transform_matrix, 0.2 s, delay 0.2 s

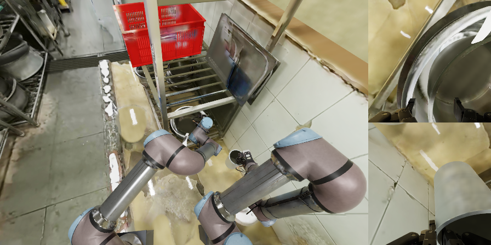R 417 -484 465, 57 -20 -79, 35 94 1, 8. L 739 -249 344, 38 -5 -92, 61 77 21, 59. Camera 133 -9 1432, 53 -8 -85, -8 -100 4
right matrix: -0.741 0.352 0.572 0.417 0.288 0.936 -0.202 -0.484 -0.607 0.015 -0.795 0.465; gripper: 0.008
left matrix: -0.695 0.608 0.385 0.739 0.642 0.765 -0.050 -0.249 -0.325 0.212 -0.922 0.344; gripper: 0.059

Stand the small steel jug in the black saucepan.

right matrix: -0.741 0.352 0.572 0.417 0.288 0.936 -0.203 -0.483 -0.607 0.015 -0.795 0.465; gripper: 0.000
left matrix: -0.695 0.608 0.383 0.737 0.640 0.766 -0.056 -0.248 -0.328 0.206 -0.922 0.349; gripper: 0.062
